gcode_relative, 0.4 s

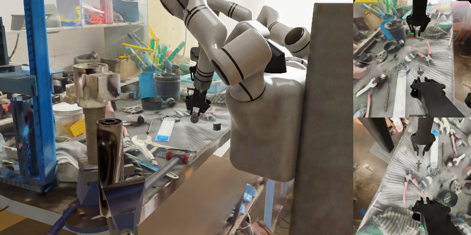R 431 -330 117, 15 9 -98, 83 53 18, 17. L 334 -160 56, 41 -39 -82, -86 -48 -20, 22. Camera -332 928 429, 54 -79 -30, -82 -57 0

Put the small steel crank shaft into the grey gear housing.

T1 G91 G1 X0.0 Y0.0 Z0.0 A0.0 B0.0 C0.0 S17.2
T2 G91 G1 X1.3 Y-2.3 Z-4.1
